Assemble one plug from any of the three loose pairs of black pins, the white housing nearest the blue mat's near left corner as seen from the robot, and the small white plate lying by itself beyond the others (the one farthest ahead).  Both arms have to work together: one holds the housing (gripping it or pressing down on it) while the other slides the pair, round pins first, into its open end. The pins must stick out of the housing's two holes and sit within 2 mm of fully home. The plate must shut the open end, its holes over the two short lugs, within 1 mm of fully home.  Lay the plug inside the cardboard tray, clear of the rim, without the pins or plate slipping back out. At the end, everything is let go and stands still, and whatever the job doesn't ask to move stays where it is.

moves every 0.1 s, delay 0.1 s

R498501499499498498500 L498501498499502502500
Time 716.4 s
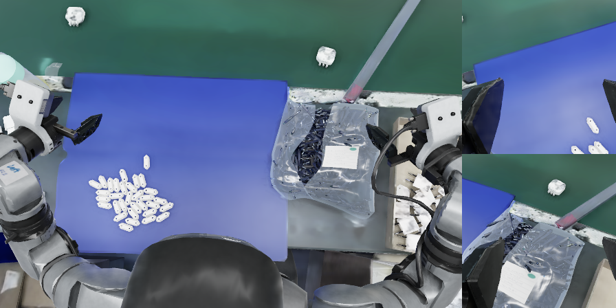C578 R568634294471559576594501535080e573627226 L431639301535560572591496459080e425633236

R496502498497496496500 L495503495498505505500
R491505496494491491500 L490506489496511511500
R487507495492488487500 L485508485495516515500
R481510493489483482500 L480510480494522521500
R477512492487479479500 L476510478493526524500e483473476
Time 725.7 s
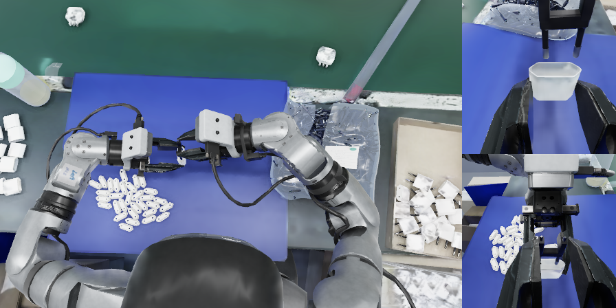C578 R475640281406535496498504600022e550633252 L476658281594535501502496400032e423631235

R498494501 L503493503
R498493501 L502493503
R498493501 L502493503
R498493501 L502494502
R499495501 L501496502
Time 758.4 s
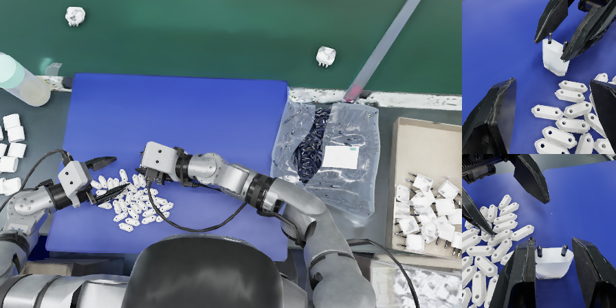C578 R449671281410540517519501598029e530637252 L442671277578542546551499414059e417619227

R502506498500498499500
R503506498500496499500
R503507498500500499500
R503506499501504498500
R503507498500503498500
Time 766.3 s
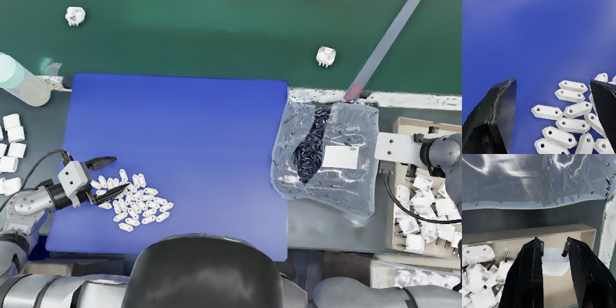C578 R587660285501596528514472595021e578599229 L441671277578542546551499414059e417619227

R559534498502506485490
R539540494500505490490
R524534493499504494490e495528507
R520527491498504494490e494523505
R520512493499504494490
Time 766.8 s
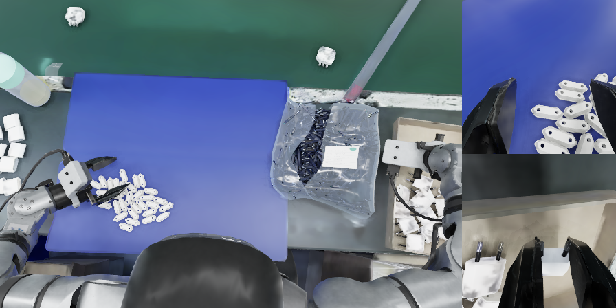C578 R600677287512594530513468594021e576611235 L441671277578542546551499414059e417619227

R519503495500503495490
R517500493500503496490
R515500493499503496490
R513499492498503496490
R513499491498503496490
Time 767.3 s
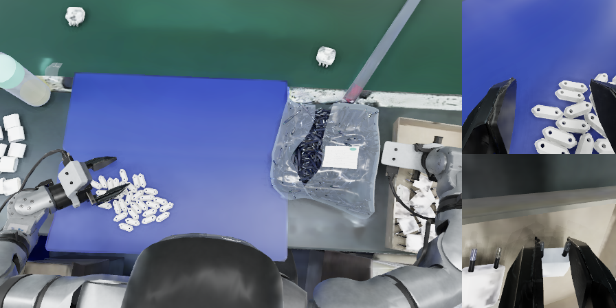C578 R602679287514594532513466593021e575615236 L441671277578542546551499414059e417619227

R513499492498503497490
R514499491498503497490
R512499492498502497490
R506499496
R503499498
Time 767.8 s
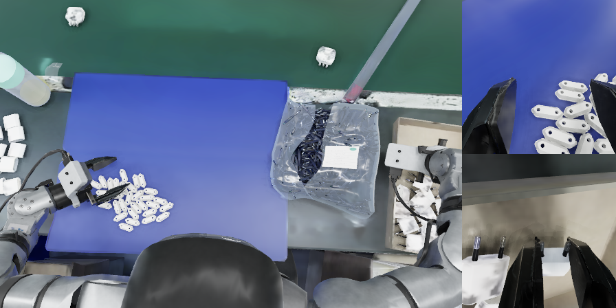C578 R604679285517594530514468593021e575615235 L441671277578542546551499414059e417619227

hold
hold
hold
R500500500500500500516
R500500500500500500516
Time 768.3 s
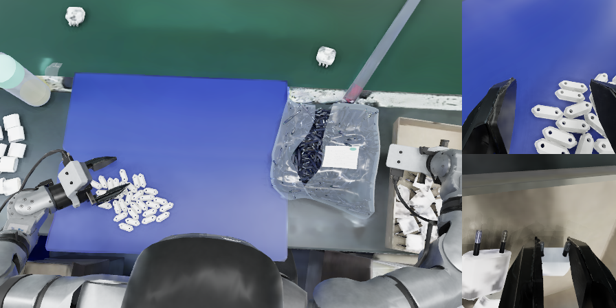C578 R605679285518594530514468594021e575614235 L441671277578542546551499414059e417619227

R500500500500500500514
hold
hold
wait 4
R497490500
R495481500
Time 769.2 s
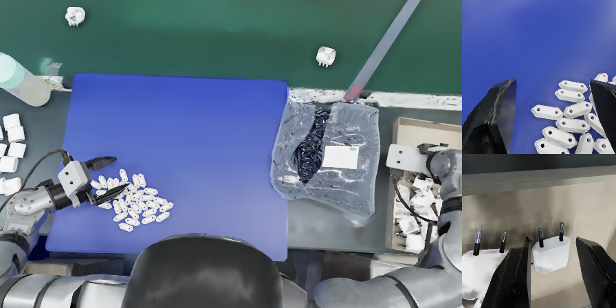C578 R605679285518594530514468594036e576613234 L441671277578542546551499414059e417619227

R490458497
R483442496
R482443496502500502500
R479457499502499504500
R485478501501500504500
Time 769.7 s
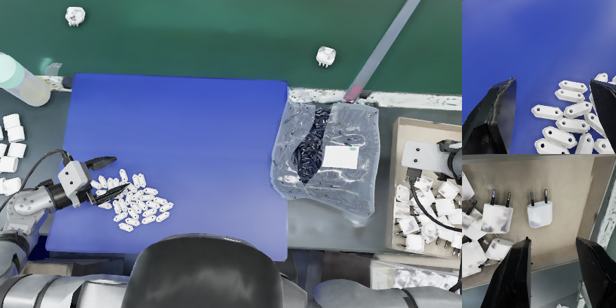C578 R603659281521594529513468594036e579600227 L441671277578542546551499414059e417619227

R492489503502500503500
R496497504
R498497504
R499497503
R499497503
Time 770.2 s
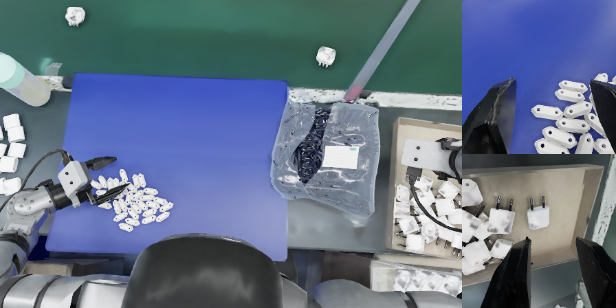C578 R600656281518594529513469594036e578596225 L441671277578542546551499414059e417619227

R500498502
R500498501
hold
hold
hold
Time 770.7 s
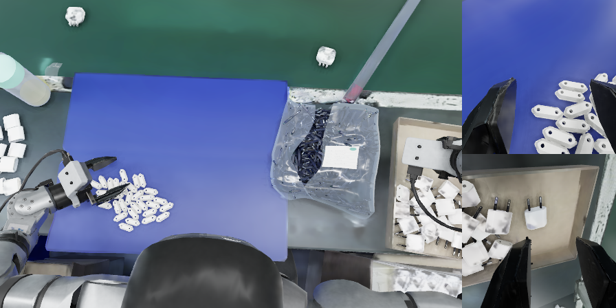C578 R600655282518594530514467593036e578596225 L441671277578542546551499414059e417619227

hold
hold
hold
hold
hold
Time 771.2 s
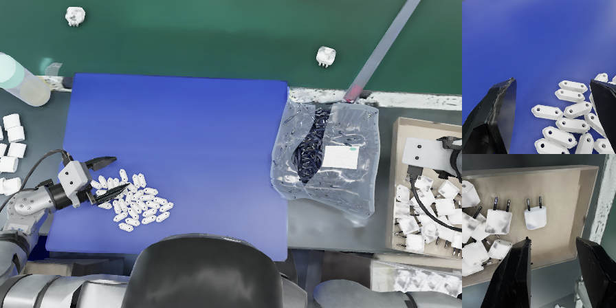C578 R600655282518594530514467593036e578596225 L441671277578542546551499414059e417619227

hold
hold
hold
hold
hold
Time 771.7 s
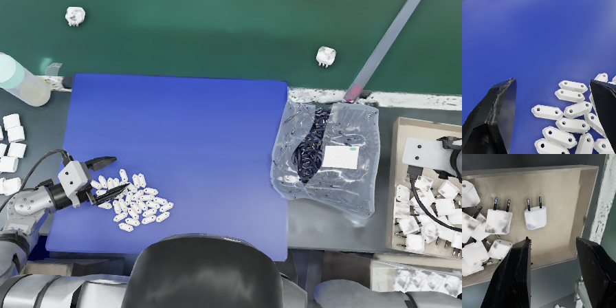C578 R600655282518594530514467593036e578596225 L441671277578542546551499414059e417619227

hold
hold
hold
hold
hold
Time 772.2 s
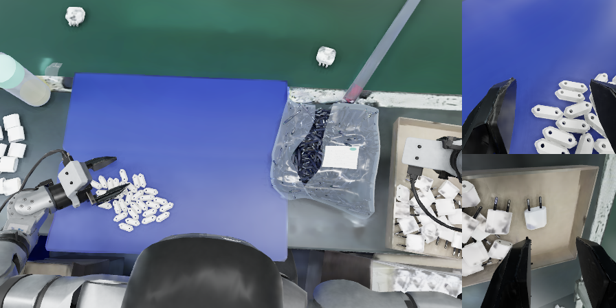C578 R600655282518594530514467593036e578596225 L441671277578542546551499414059e417619227

done
